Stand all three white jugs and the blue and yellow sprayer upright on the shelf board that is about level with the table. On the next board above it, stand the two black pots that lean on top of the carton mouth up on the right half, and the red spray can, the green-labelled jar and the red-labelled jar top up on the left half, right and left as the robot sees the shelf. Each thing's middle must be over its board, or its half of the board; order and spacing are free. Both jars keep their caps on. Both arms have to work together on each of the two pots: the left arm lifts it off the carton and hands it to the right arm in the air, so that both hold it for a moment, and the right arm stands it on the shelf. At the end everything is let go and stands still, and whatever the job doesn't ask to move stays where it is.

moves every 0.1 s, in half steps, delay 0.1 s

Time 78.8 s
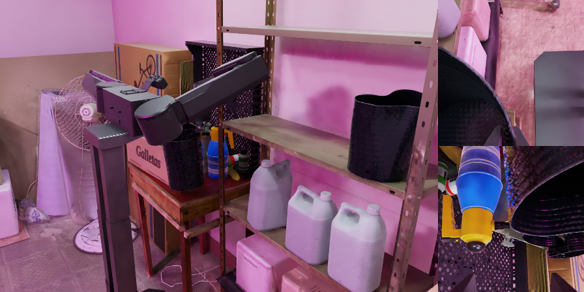C520 R477619649499573568400500499046e522542572 L442641638551569448422512439007e355573690

R499562584512512494496
R500558572512510494500e471558565
R508558547507506495500
R508564527
R507552514
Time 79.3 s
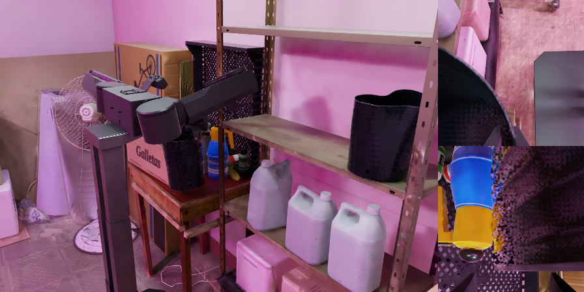C520 R477633666508567574400505506045e515556589 L442641638551569448422512439007e355573690

R506538510
R499516506502500500460e508528502
R500508502502500500460e509520498
R496506499499500504469
R498500500500500502488
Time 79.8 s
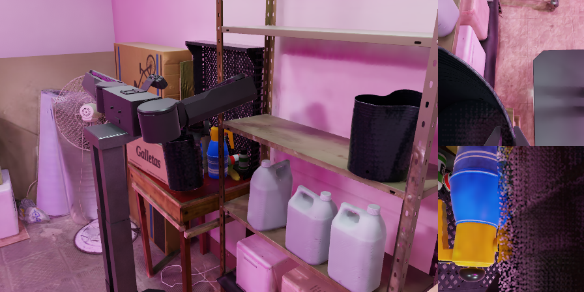C520 R478640668509566574400505507011e515562591 L442641638550569449421512439007e355573690

R497500497500498502492
R497500497502498502492
R497500497502498502492
R497500497
R499502496
